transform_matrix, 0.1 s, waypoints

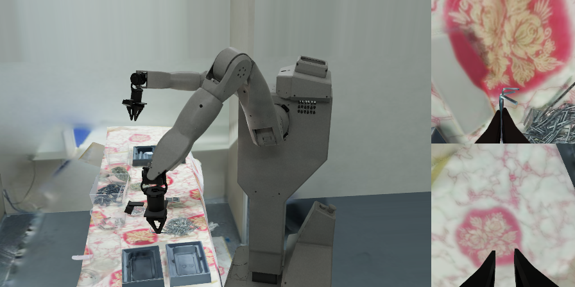R 752 -253 127, 12 19 -97, 98 -15 9, 18. L 312 667 34, 1 -6 -100, 15 -99 6, 2. Base. Head 22 56. Camera -176 2013 866, 20 -92 -34, -98 -21 0
right matrix: 0.133 0.984 0.115 0.752 0.970 -0.153 0.190 -0.253 0.205 0.086 -0.975 0.127; gripper: 0.018
left matrix: 0.989 0.149 0.007 0.312 0.149 -0.987 -0.063 0.667 -0.003 0.063 -0.998 0.034; gripper: 0.002
base: 0.000 0.000 0.000
head: 0.380 0.982

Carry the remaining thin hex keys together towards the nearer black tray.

right matrix: 0.139 0.983 0.122 0.751 0.968 -0.161 0.195 -0.253 0.211 0.090 -0.973 0.127; gripper: 0.019
left matrix: 0.989 0.149 0.006 0.315 0.149 -0.988 -0.031 0.670 0.001 0.031 -1.000 0.058; gripper: 0.000
head: 0.380 0.984
